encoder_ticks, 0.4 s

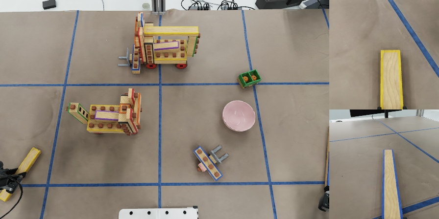R joints -34 -122 119 -112 41 177, 167 -602 22, 77 -27 -58, -34 -94 -1, 31. L joints -9 -63 -109 -154 -79 -57, 244 492 20, 30 -16 -94, -46 -89 0, 31. Camera 186 -21 805, 35 -1 -94, -2 -100 0
1659,665,3403,773,2515,4062,31,1951,1328,810,292,1155,1405,31

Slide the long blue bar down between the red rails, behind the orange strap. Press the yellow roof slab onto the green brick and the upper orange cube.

1689,633,3533,691,2534,3972,0,1951,1328,810,292,1155,1405,0
